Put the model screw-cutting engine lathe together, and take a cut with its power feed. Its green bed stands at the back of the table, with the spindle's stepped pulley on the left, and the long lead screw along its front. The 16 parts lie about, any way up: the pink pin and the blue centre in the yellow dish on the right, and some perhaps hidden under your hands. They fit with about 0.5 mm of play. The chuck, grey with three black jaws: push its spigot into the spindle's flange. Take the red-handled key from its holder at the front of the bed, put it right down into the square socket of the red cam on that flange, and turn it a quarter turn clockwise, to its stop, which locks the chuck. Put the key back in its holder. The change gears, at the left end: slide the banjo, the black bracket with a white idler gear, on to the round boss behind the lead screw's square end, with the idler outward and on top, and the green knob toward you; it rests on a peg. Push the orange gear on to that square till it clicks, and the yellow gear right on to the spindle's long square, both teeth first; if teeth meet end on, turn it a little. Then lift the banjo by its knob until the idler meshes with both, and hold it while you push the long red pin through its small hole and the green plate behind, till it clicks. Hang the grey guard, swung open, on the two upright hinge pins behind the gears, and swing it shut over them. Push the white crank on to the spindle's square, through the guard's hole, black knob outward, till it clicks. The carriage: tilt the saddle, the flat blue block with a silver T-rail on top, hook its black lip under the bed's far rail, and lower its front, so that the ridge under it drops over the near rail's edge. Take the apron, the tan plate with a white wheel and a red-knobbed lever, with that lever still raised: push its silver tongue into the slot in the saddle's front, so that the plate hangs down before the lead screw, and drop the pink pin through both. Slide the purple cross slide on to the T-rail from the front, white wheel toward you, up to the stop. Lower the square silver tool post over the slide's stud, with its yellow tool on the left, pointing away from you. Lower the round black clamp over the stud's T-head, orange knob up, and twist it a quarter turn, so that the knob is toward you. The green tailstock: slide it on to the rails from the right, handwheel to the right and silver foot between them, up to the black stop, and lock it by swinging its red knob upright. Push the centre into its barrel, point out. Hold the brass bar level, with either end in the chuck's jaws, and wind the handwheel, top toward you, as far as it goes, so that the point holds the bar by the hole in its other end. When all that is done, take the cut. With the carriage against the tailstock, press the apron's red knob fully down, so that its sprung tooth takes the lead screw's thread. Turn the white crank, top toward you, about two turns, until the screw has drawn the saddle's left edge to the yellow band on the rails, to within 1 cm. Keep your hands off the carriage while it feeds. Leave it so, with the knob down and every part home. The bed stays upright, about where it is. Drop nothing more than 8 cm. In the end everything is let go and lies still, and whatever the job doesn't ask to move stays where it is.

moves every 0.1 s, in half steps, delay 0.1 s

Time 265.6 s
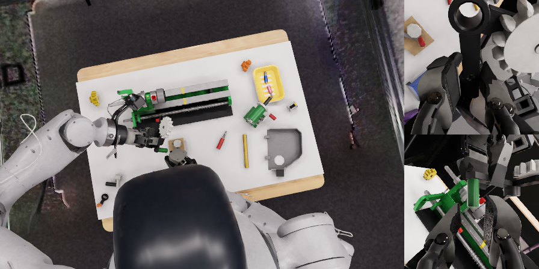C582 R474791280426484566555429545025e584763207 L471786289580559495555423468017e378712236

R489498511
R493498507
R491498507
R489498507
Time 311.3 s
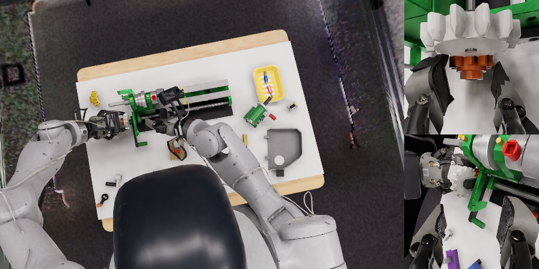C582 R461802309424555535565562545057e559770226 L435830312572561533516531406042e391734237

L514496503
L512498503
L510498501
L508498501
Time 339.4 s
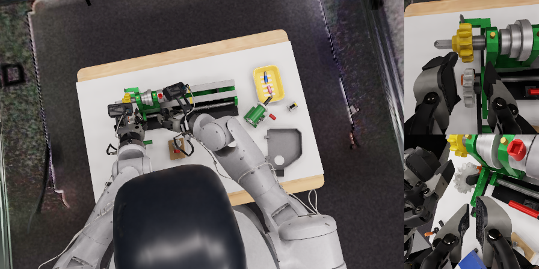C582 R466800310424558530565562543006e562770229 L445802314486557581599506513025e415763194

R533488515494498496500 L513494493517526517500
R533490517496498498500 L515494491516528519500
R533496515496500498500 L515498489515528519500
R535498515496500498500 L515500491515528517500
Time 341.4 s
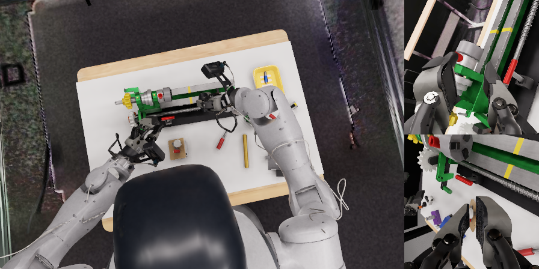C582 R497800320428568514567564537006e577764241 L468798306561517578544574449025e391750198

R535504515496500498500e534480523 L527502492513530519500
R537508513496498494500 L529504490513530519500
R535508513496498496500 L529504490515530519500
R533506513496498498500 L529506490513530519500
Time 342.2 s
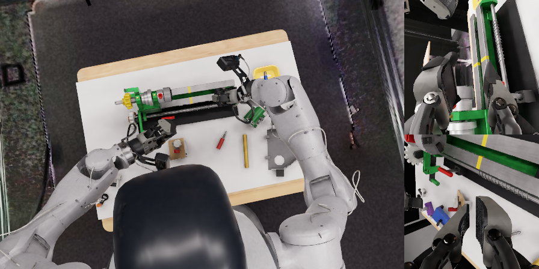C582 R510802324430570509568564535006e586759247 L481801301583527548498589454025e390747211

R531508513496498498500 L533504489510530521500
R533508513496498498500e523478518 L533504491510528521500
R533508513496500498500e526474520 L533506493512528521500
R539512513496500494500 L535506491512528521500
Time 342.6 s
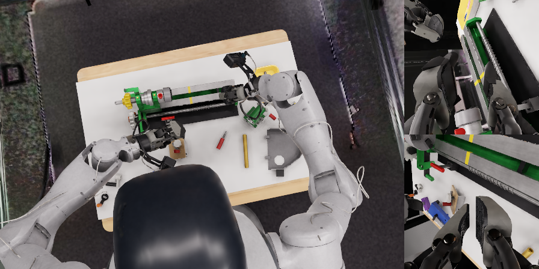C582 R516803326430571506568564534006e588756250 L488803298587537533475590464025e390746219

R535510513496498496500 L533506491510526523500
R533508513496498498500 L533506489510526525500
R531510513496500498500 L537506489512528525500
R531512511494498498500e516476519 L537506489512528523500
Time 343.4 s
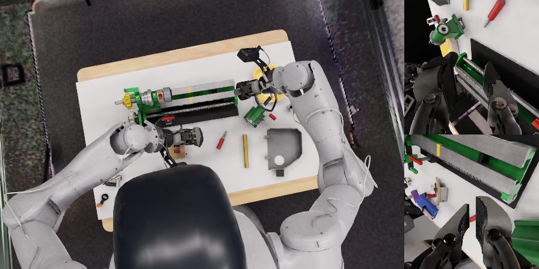C582 R528808330433574500570564532006e592749257 L500809293574566510434575495025e398741237

R529516510494498498500 L533510487512522527500
R525518510494498498500e504478524 L533512489512522527500e535466561
R521520510494498498500e502478526 L533514489514520529500e541458565
R531522511495498494500 L527518492516520531500
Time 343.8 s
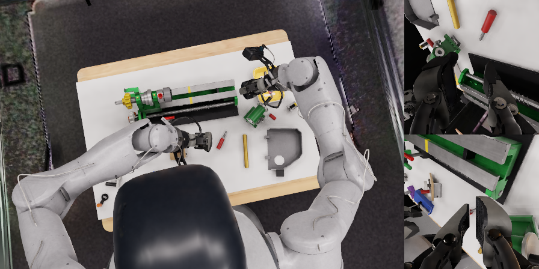C582 R533811332434575496570564531006e592747260 L506812290560579506421560511025e405737247

R527520510494498496500 L527518490514518531500
R521520510 L527520490514516531500
R517520507496500498500 L527520490516516531500e570458552
R516520505494500498500e492484523 L525522492516514531500e578452550
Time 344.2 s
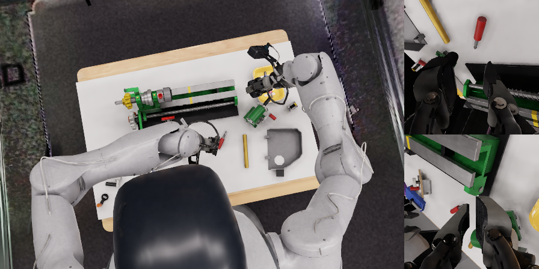C582 R539816333436576492572563530006e590745265 L511816289541591508411538526025e416732256

R504516504e494484522 L518524497519514534500
R504514502 L518526495518512532500
R500514500500498498500 L519526493518510530500
R498514500 L514524495518508528500e585478511
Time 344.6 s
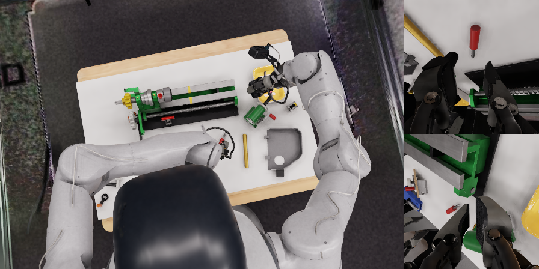C582 R540819334437577491572563529006e588743267 L515821288520596518408512537025e432726263

R496508502 L513518493511506519500e567476509
R498504502 L506514504505504508500
R498504502 L501514508
R498506500e501488510 L502516502
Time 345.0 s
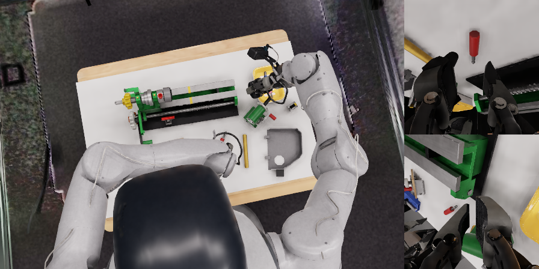C582 R539820334437577490572563529006e587743268 L516825288510597524408500540025e443723264

R498506500498500500500e503486510 L504516498
R506506500 L504516500
R504504502 L504514500e514498499
L502510498e512496501
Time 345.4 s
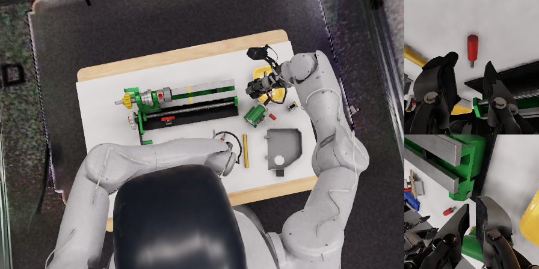C582 R539822334437577490572563529006e587742270 L517828288510597524408500540025e444725263

hold
hold
hold
hold
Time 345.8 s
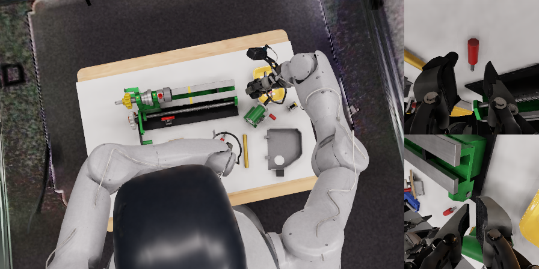C582 R539822334437577489572563529006e587742270 L517829288510597524408500540025e445724263

R496506500
R490510499
R486514497
R486514497
R488514495
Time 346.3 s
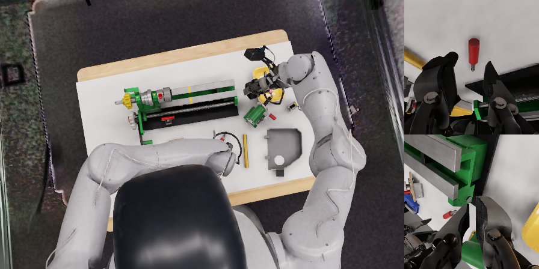C582 R537824334437577490572563529006e585742270 L517829288510597524408500540025e445724263

R488516495
R486514495
R484512495
R486506495
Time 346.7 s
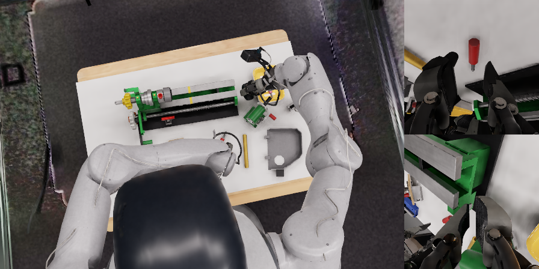C582 R534826333437577490572563529006e584743271 L517829288510597524408500540025e445724263

R487504493e504494502
R487502493e506494502
R492500495
R486498497
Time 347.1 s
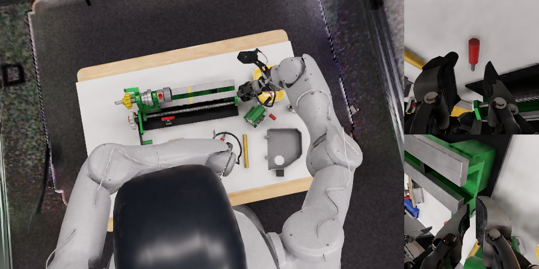C582 R532827333437577490572563528005e584743271 L517829288510597524408500540025e445724263

R480498496
R476498496
R472498494
R470498494
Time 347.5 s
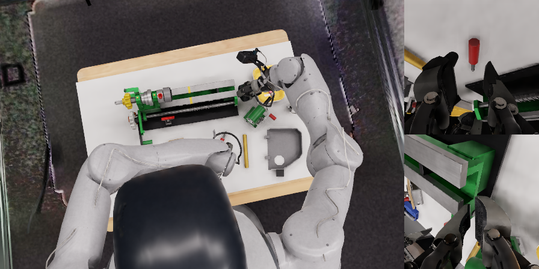C582 R531827333438578490574562527004e584743271 L517829288510597524408500540025e445724263

R469496491
R469496491
R467496491
R471496492
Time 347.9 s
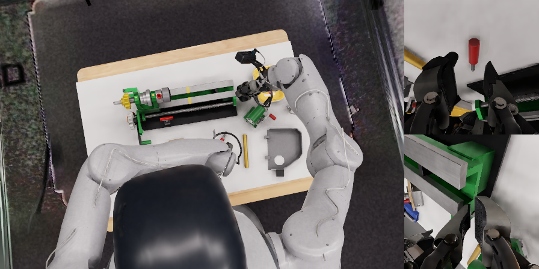C582 R530827333438578491574561527004e584743270 L517829288510597524408500540025e445724263

R471496492
R473496492
R474496494
R474496494
R475496492
R475496492
R474496494
R474496494
R474496494
R474494494
R471494492
R467496491
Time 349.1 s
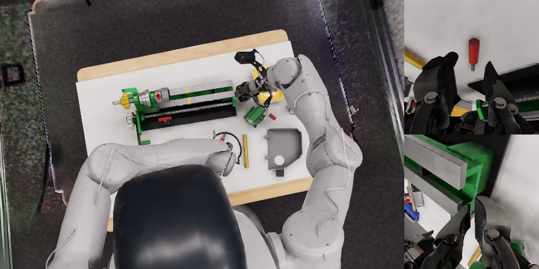C582 R530827333439578491574561527003e584743270 L517829288510597524408500540025e445724263

R463494491
R463494491
R459494491
R459494491500496504500
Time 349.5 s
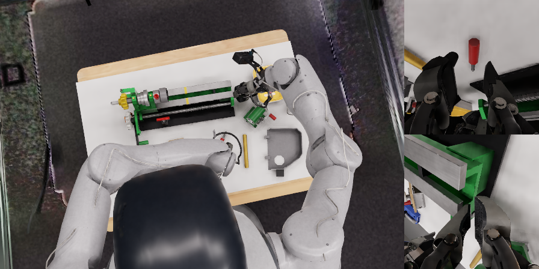C582 R528827332439578491574561527003e584743270 L517829288510597524408500540025e445724263

R463494491500496504500
R469494491502496504500
R472494494502496506500
R476494494500496506500
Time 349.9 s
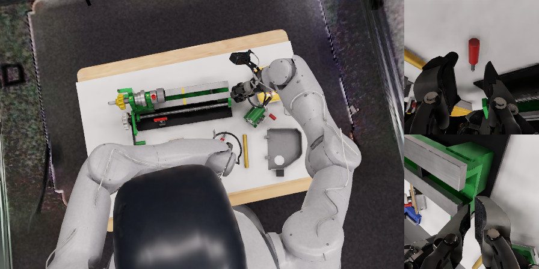C582 R526827332439579491574561528003e583744270 L517829288510597524408500540025e445724263

R478494494
R478494494
R478494494
R478494494
R478494494 L502506502
R478494494 L502512506500502500500
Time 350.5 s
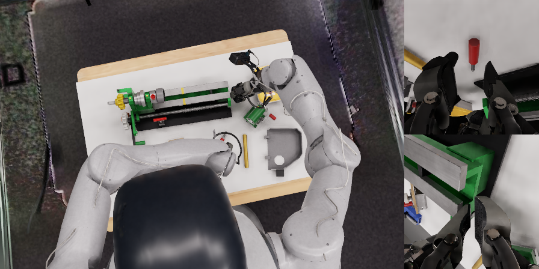C582 R526827332439578490574561528003e583744270 L517829288510597524408500540025e445724263

R478494494 L500516504
R478494494 L498516502500504500500
R478494494 L500516502
R478494494 L500516502
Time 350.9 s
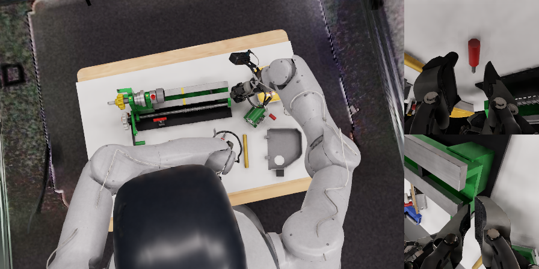C582 R526827332439578490574561528003e583744270 L517831290512596524409501542025e447725262

R478494494 L500516502
R478494494 L500514500500502502500
R478494494 L498514500
R478494494 L500514498
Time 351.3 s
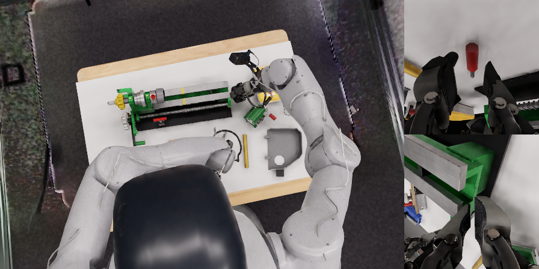C582 R526827332439578490574561528003e583744270 L518834291511596524410500543025e448726262

R478494494 L500516500
R478494494 L500512498
R478494494 L500512498
R478494494 L500514498
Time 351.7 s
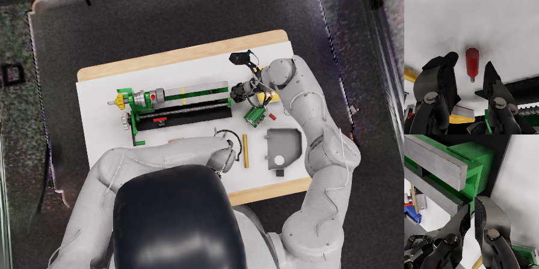C582 R526827332439578490574561528003e583744270 L518836291511596524410500543025e450728261

R478494494 L500514500
R478494494 L500512498
R478494494 L498508498
R478494494 L498504496
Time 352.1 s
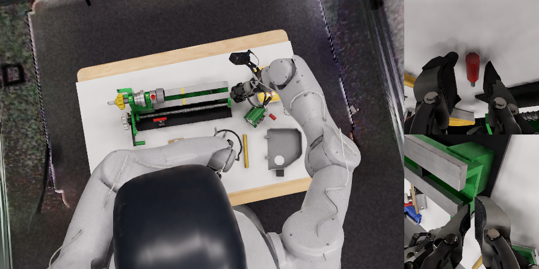C582 R526827332439578490574561528003e583744270 L518838292511596524410500543025e451729260

R478494494
R478494494
R478494494
R478494494
R478494494
R478494494
R478494494 L500502498500500500475
R478494494 L500500500500500500475
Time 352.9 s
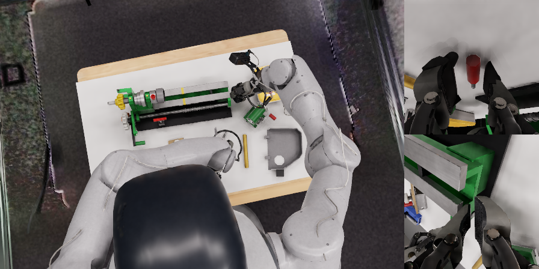C582 R526827332439578490574561528003e583744270 L518838291511596524410500543019e451729260

R478494494 L500500500500500500488
R478494494 L500500500500500500488
R478494494 L500500500500500500488
R478494494
R478494494
R478494494 L500486500
R478494494 L500470500
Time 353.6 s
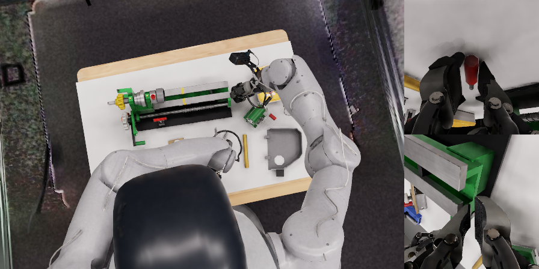C582 R526827332439578490574561528003e583744270 L518838291511597524410500543013e451728260

R478494494 L502460504
R478494494 L502460506
R478494494 L502474504
R478494494 L502488504
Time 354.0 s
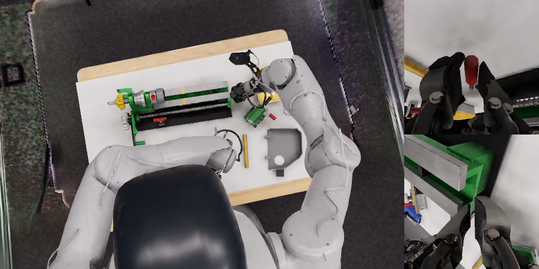C582 R526827332439578490574561528003e583744270 L518832291511597524410499543013e448725262

R478494494
R478494494
R478494494
R478494494
R478494494
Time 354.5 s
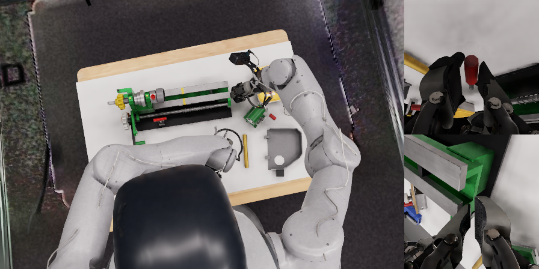C582 R526827332439578490574561528003e583744270 L518831291511597524410500543013e447724263

R478494494
R502494500500498504521 L489484481500508500490
R526492504500498504521 L479466462500514500490
R536474507500498504514 L471458460500518500490
R539458511 L467460463500518500490
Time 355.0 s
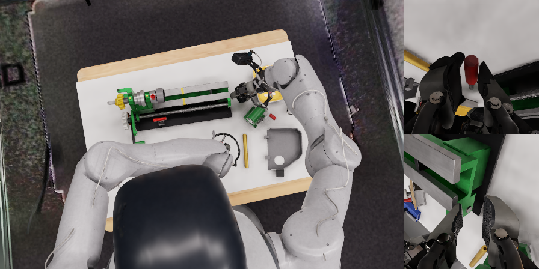C582 R528826331438577489572563529022e584743270 L515827286512597522413500549013e443721265

R533454509508498499500 L456464468502518500490
R520454504514494499500 L450468472502520500490
R499460488522486498500 L442474477500518502490e461442513
R484466481530480496500 L437478485500518502490e465438511
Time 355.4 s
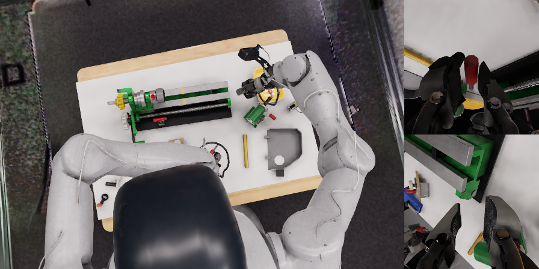C582 R532818333438578492571560536024e591740268 L506820279516597520420500560013e433712268

R470470472532478499500 L433482491502518502490
R466474469530478498500 L430484492502516502490
R463482463530478496500 L430488494500516502490
R457484462530480496500 L430490500502516502490e470444498
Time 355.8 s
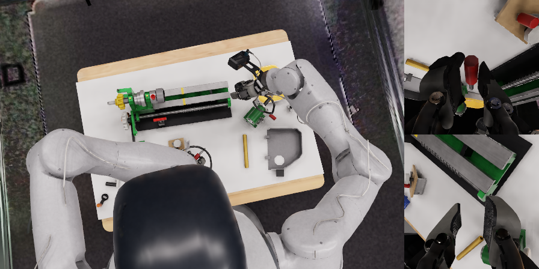C582 R526811329439579502565548559024e600738262 L494816276517597518428500570013e424702269

R451488456530478496500 L427492504502514502490e476442498
R447490456530478498500 L426494502500514504490
R446494453528478498500 L425496506502514504490
R444496453528480496500 L427496506502514502490
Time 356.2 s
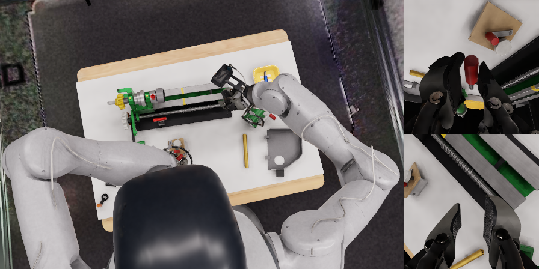C582 R515809322440579512555531577024e603738258 L480814276519597516436499577013e419691268

R440498451530480498500 L427498506500514502490e495448494
R438500449528478498500 L429498506500512502490e508446495
R463504465516486499500 L451498508502508504490
R457500466516486501500 L451500506502508502490
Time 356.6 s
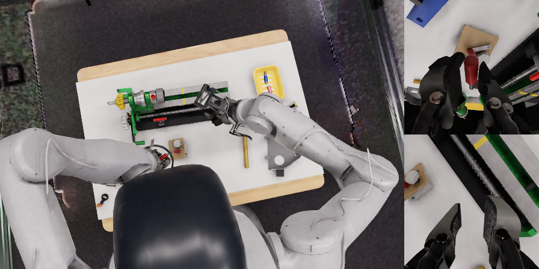C582 R504809315439577520545512589024e603739256 L467814277519597514444499583013e416683266

R449502464524484498500 L445500506500514500490
R455502462516486499500 L451502506500508502490e526470500
R455502462516486499500 L453502510502508502490e540468505
R449504466526484498500 L441502513502514504490
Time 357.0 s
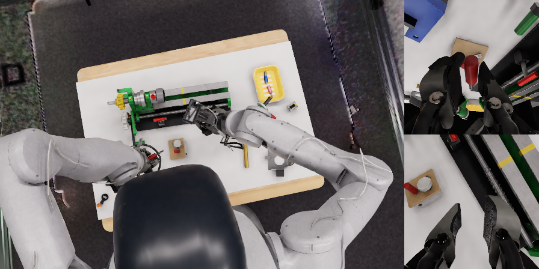C582 R496809310438574525536498593024e602742256 L459814278521597513450500586013e417678266

R455502464516486501500 L451504512502508504490
R457506462516486501500 L453504514502508502490e528488502
R449506464526482498500 L445506516500512500490e536488505
R459506463516486499500 L450506518502508504490
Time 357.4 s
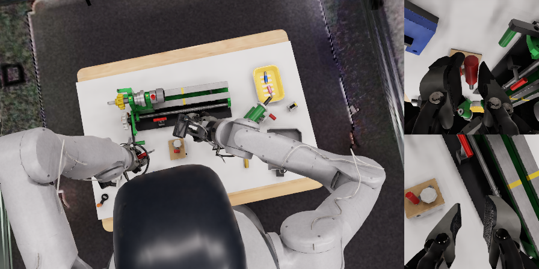C582 R488810305436570531526481595024e599745256 L449814279522597511457499590013e421675266

R459506467516488501500 L452508518502510504490
R450510468526484500500 L446510518500514500490e528506506
R440518451528478498500 L434516527500514502490e535516511
R443522455528478498500 L433522531500516506490
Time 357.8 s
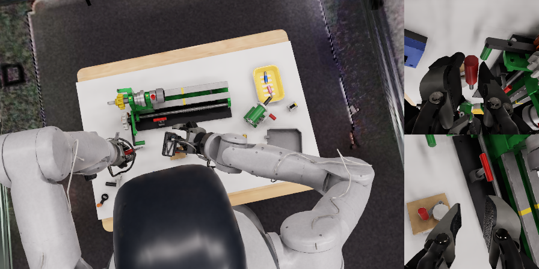C582 R478811299433565536515465592024e594749256 L439816283522597510464499593013e425676267

R447526460528480498500 L439526535500516504490
R453530464530480498500 L443526536500516502490e521542512
R457534464528480498500 L449530540500514502490e535550513
R464536469526482496500 L455532538500514504490
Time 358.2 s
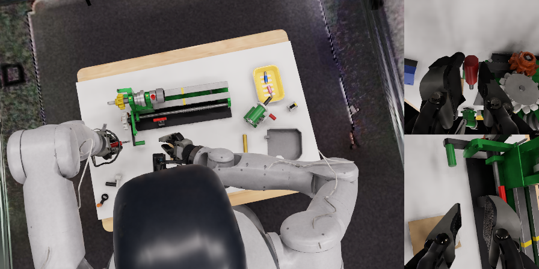C582 R468816292428557539501444583024e587753256 L428820290522597507475499597013e428682269

R478524480516488497500 L472522526500510502490
R483524485514488499500e483514491 L489514515500506500490e532530505
R485526491518488499500e483514491 L497510512500506500490e542526503
R487530487516490497500 L497510508500506502490
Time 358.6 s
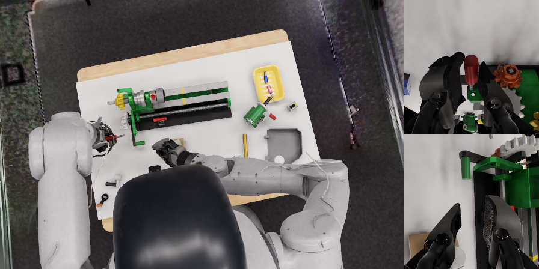C582 R463821289424552540492432573024e583756255 L424824296522597506481498598013e433689270

R489520491510494499500 L498506506
R488512497 L504504502
R488510503 L508502501e534512501
R488508505 L510502501e540512499
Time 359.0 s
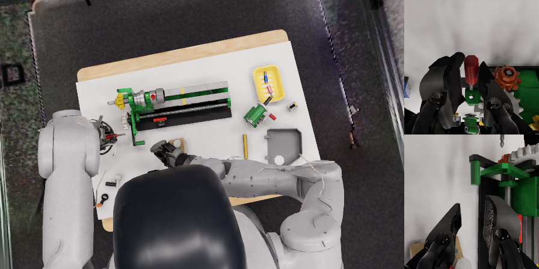C582 R460824288423550540489428568024e580758255 L424825297522597506482498598013e436691270

R489506507 L506504496
R489506507 L504502498
R487506507 L506502498
R492504505 L506502498
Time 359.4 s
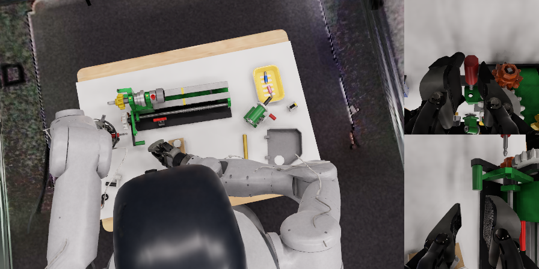C582 R458826289423550540488428568024e577759255 L426825297522597506482498598013e440693270

R496500504 L504502498
R500498504
R500498504
R500498504
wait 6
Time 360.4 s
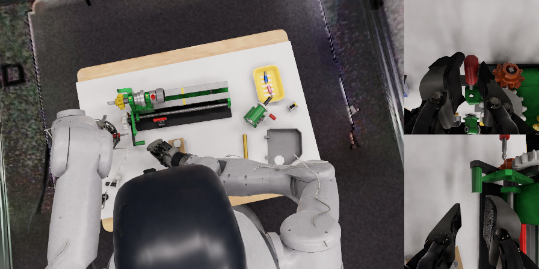C582 R457827289423550540489428568024e576759255 L426825297522597505483498598013e441693270

R496500504
R490502505
R485502507498500500500
R487502507
R487502507498500500500
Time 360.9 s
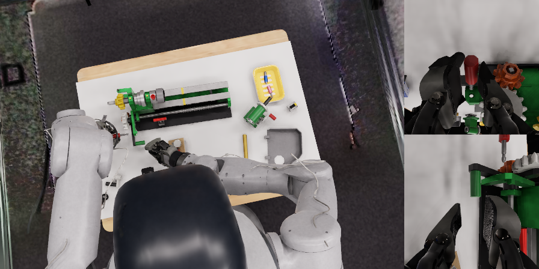C582 R455827290423550540489428569024e574759255 L426825297522597505483498598013e441693270

R488506505
R487504507
R492504505498500498500
R492504505
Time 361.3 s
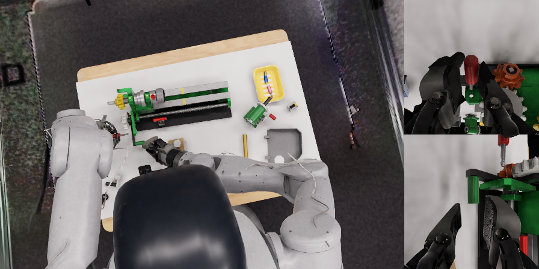C582 R453828292423551539488429570024e572760256 L426825297522597505483498598013e441693270

R490506505
R490508505
R490506505
R490506505
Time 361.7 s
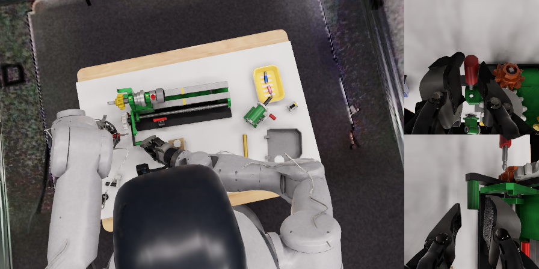C582 R451829293424552539488430570024e569760256 L426825297522597505483498598013e441693270

R490506503
R492504503
R496502502
hold
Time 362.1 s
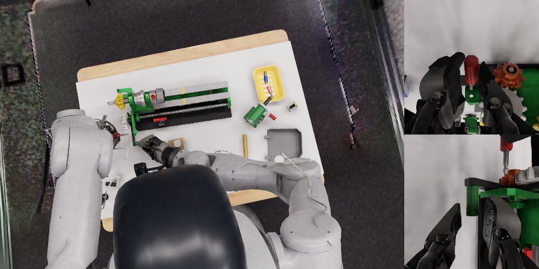C582 R450830293424552539488430570024e567761256 L426825297522597505483498598013e441693270

hold
hold
R500500500500500500495
R500500500500500500495
R500500500500500500495
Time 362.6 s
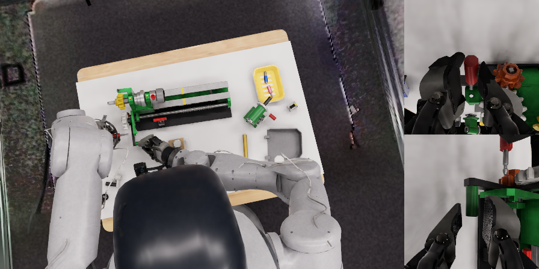C582 R449830293424552539488430570021e567761256 L426825297522597505483498598013e441693270

R500500500500500500495
R500500500500500500495
R500500500500500500495
R500500500500500500495
